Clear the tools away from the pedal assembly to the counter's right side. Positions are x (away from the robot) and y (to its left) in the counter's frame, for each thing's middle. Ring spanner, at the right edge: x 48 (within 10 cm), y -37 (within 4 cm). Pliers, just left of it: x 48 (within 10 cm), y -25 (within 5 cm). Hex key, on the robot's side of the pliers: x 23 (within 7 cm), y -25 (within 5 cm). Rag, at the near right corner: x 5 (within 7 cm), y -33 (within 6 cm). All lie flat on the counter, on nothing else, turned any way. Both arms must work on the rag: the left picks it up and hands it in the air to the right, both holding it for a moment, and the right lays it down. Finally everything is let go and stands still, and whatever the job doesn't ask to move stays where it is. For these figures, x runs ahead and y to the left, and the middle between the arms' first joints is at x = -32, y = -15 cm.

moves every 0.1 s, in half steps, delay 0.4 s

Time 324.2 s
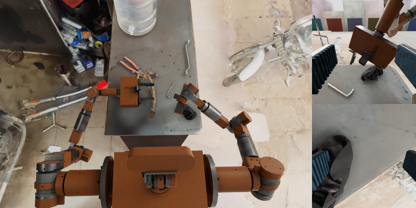C570 R545799366516591539532458585088e600765317 L501759361600499502502500400070e400780289

hold
hold
R500502496500504500492
R499504493499508502492
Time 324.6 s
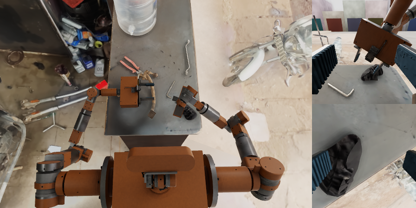C570 R542795361515591539531458585088e598765317 L501759361600499502502500400070e400780289

R497506492499508502485
R499506493500504500485
R499506493500506500485
R497506492499510502485
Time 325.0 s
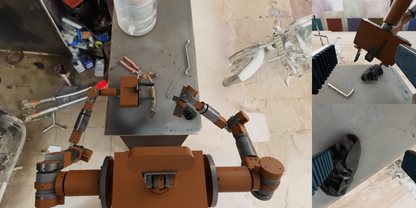C570 R543795361516591539534458584083e597765317 L501759361600499502502500400070e400780289

R497506492497508501485
R498504495498506499485
R498504495500508500485
R497506492499510502485
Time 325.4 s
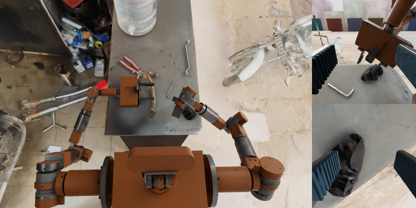C570 R542796360517591538538458583066e596766316 L501759361600499502502500400070e400780289

R498508490499510502485
R499504493499508502485
R499504493497508501485
R499506493498510499485
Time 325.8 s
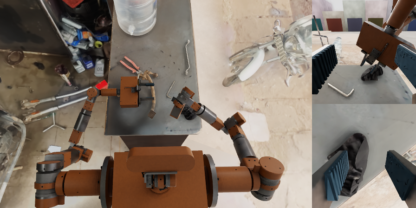C570 R542797359520591536544459580042e594767315 L501759361600499502502500400070e400780289

R497506492500510500486
R496504494499508502489
R499506493497508501491
R499506493497508501494
